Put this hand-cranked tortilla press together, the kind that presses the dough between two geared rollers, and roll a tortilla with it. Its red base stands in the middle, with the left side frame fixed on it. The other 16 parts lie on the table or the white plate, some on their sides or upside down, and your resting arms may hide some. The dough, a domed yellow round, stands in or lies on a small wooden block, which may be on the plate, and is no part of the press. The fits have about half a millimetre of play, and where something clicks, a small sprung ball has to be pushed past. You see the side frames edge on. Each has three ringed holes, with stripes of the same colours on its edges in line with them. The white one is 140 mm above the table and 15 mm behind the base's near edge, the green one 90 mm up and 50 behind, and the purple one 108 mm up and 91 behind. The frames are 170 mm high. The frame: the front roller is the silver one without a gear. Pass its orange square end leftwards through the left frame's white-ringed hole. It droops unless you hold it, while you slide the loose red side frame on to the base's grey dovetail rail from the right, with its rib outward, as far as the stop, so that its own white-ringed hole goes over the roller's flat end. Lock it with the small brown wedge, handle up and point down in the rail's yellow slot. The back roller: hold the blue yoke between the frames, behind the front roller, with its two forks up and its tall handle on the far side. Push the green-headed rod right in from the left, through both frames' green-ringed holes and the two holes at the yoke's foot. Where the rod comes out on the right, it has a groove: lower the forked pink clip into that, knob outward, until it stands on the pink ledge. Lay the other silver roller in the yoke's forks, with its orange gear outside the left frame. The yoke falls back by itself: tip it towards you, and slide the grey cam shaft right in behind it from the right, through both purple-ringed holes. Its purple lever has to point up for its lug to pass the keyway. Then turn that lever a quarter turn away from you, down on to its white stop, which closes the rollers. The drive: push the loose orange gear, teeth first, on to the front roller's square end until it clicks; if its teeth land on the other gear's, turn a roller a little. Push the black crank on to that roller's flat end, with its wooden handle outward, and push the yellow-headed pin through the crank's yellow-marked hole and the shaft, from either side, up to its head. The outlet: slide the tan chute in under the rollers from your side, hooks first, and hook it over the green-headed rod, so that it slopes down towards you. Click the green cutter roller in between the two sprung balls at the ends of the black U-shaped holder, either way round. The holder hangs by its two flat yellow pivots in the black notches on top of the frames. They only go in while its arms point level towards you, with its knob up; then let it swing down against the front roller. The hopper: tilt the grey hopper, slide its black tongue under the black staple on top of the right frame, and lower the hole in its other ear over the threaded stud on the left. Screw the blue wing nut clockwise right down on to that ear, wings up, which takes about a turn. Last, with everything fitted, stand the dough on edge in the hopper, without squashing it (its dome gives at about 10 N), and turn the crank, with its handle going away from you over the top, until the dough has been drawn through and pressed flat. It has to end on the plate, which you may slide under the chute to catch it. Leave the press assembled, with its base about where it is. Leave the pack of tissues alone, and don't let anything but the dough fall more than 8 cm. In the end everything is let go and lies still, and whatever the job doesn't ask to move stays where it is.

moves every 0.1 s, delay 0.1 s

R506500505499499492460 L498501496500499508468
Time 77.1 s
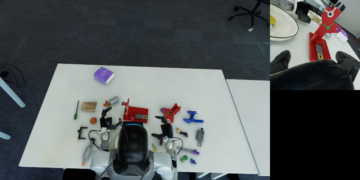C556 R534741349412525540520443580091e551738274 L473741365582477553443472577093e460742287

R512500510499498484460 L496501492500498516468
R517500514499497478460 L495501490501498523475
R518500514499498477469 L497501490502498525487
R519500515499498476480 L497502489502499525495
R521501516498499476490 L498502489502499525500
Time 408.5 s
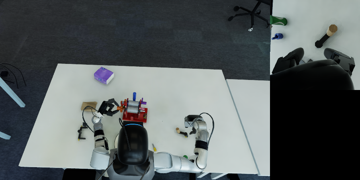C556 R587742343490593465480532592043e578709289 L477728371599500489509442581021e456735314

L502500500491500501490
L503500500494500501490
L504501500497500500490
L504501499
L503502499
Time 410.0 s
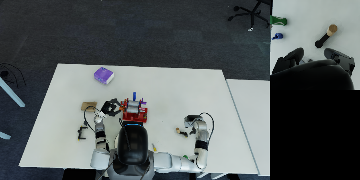C556 R587742343490593465480532592043e578709289 L481728371599500489510448585021e457736311

hold
hold
hold
hold
R498500499502498493500 L500501500492500501490
R496499499503495486500 L499501499485500502490
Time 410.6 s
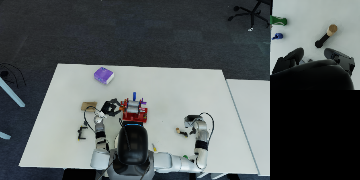C556 R587742342491593465480533592043e578709289 L481728371599500489509449586021e457737311

R495498500505493481500 L499500499480500503490
R495497502506492480500 L499500500479501503490
R497497502505495487500 L499500500478501503490
R498498502503498494500 L499501500478500503490
R500499502 L499501500478500502490
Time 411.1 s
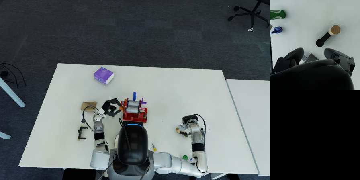C556 R586742342515594470479533592043e578709285 L481728370599501488512478597021e456737309

L499501499478500502490
L499500500478500502490
L499500500478499503490
L499500500478499503490
L499500500478500502490
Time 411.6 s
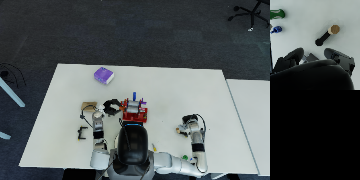C556 R586742342515594470479533592044e578709285 L481728370599501488512510599021e454735312

L500501499478500502490
L500501499478500502490
L500501499478500502490
L500500500478500501490
L500501500477500501490
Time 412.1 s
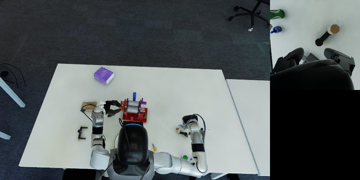C556 R586742342515594470479533592044e578709285 L481728370599502487511544589021e450729319

L500501500477499501490
L499500500478499501490
L500500500477499501490
L500500500485499500490
L500501500492499499490
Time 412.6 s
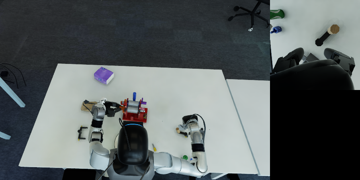C556 R586742342515594470479533592044e578709285 L481727370599503487508566574021e448724324

hold
hold
hold
R500511499
R501521498
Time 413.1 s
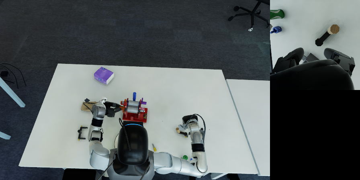C556 R585743343515595471479532593044e578710285 L481728370599502487509568573021e448723325

R501519497
R503518496
R502517496499501499500
R502518496
R502514496
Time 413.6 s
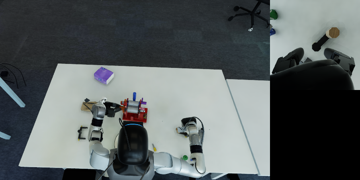C556 R586750342515595471480531593044e577712284 L481728370599501487509568573021e448722325

R502512496
R502511496
R501510496
R502509496
R501509496
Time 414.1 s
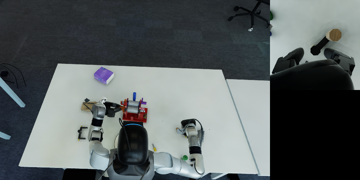C556 R586754341515595471480531593044e576714284 L481728370599501487509568573021e448723325

R501510496
R500507497
R500504497
R500502498
R500502498
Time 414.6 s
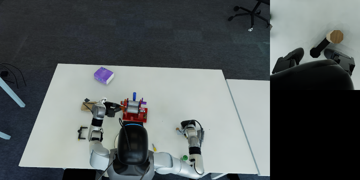C556 R587756340515594470480532593044e576715283 L481728370599501487509568573021e448723325

R500502498
R500502498
R500502498
R500502498
hold
hold
hold
hold
R500499500
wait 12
R500499500500500500460
R500499500500500500460
R500499500500500500466
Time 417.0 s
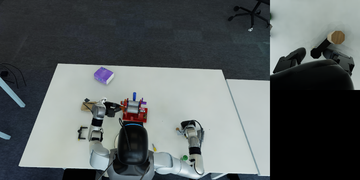C556 R587756340515594470480533592019e576715283 L481728370599501487509568573021e448723325

R500500500500500500485
R500500500500500500485
R501500500501500500485
R500495500
R500490500
R499480501
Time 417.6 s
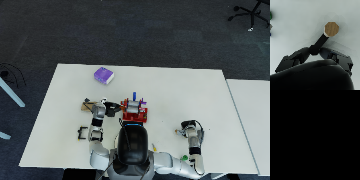C556 R587754340516594470481533592019e577713283 L481728370599501487509568573021e448723325

R499474501
R499468501
R498467501
R498477502
R498489502
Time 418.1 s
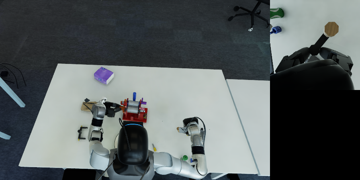C556 R587743340516594471481532593019e578710282 L481728370599501487509568573021e448723325

R499498500
hold
hold
hold
hold
hold
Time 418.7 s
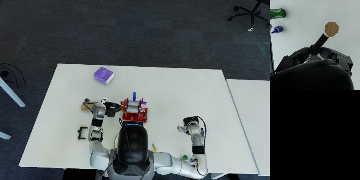C556 R587742340516594471480532593019e578709283 L481728370599501487509568573021e448723325

hold
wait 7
R493498503500501508490
R484496506500503516490
R477495509500503522490
R475497508500504523490
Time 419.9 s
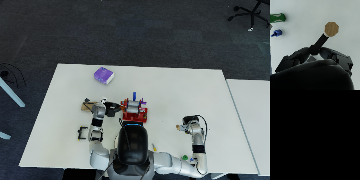C556 R582740343498596472478527594019e578710285 L481728370599501487509568573021e448723325

R475498507499504524490
R474497508499504524490
R474496509499504524490
R474496508498504524490
R474496508498504524490
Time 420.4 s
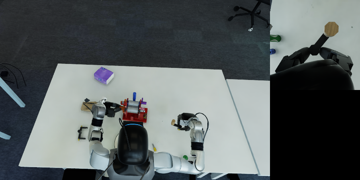C556 R572738347464589474477518595019e576714290 L481728370599501487509568573021e448723325

R474496508498503523490
R474497509498504523490
R475496509498504523490
R475496510498504523490
R475496510498504523490
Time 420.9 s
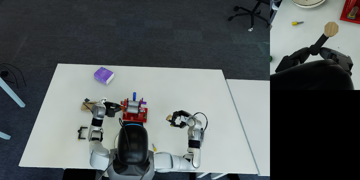C556 R562736351434571477479511597019e574719294 L481728370599501487509568573021e448723325

R474495510498504523490
R474495510498504523490
R473494511498504523490
R473494511499504523490
R473494511499504523490
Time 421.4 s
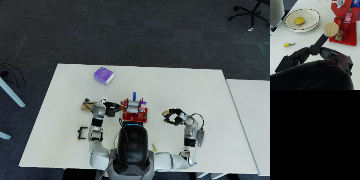C556 R552734356412544483484507598019e569724297 L481728370599501487509568573021e448723325

R473494511499504522490
R473492511499505522490
R473491510499505522490
R472491510499504522490
R472490510500504522490
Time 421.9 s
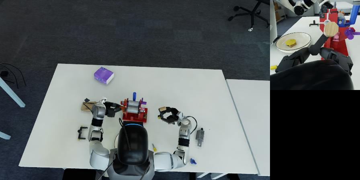C556 R542732361401511492493506600019e563730299 L481728370599501487509568573021e448723325

R472491509500504521490
R472491507500504520490
R478492505501502513490
R481492503501501512490
R482494502501501511490
